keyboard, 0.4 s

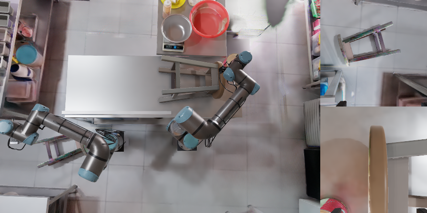R 539 1580 486, -4 100 0, -100 -4 -2, 88. L -813 1519 68, -20 98 -1, -98 -20 -1, 88. Camera 2736, 4 99 15, 100 -4 0

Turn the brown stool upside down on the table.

R> a121 f9 w22 x1
